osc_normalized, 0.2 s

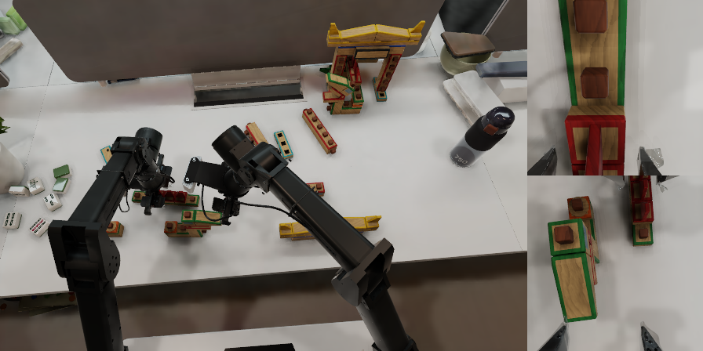R 365 66 178, 10 49 -87, 98 -21 0, 44. L 444 241 36, 0 -1 -100, 99 -16 0, 49. Camera 39 -28 903, 46 -1 -89, -7 -100 -2

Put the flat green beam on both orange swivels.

[0.000, 0.000, 0.000, 0.000, 0.000, 0.000, -0.02, -0.002, 0.003, -0.075, 0.000, 0.000, 0.000, -0.13]
